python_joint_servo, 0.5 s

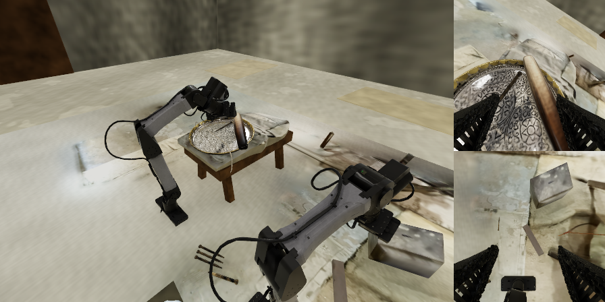R joints -14 76 99 -84 -5 -13, 272 -360 322, 49 -2 -87, -1 -100 2, 94. L joints -13 79 105 -66 -24 -38, 347 303 400, 77 23 -59, 46 -85 26, 90. Camera -287 -409 847, 55 62 -56, 74 -67 0
right.servo_j([-0.249, 1.322, 1.723, -1.460, -0.092, -0.223])
right.gripper.move(0.094)
left.servo_j([-0.225, 1.382, 1.835, -1.154, -0.413, -0.664])
left.gripper.move(0.090)

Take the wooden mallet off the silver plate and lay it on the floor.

left.servo_j([-0.447, 1.560, 2.062, -1.364, -0.690, -1.035])
left.gripper.move(0.085)
